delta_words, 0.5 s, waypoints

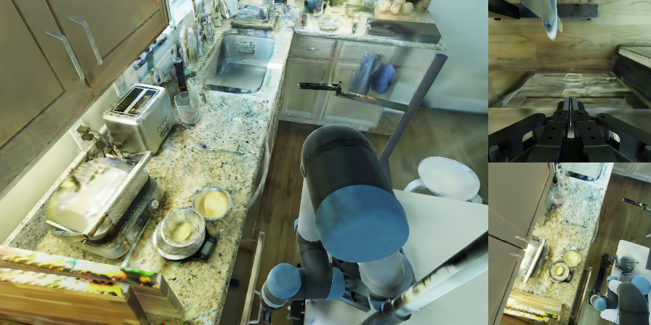R 71 979 241, -10 99 4, -23 2 -97, 1. Camera 873, 0 75 66, 100 0 0

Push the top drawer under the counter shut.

R left 113 down 3 away 19 tipaway 9 cw 1 tipleft 23 close 1
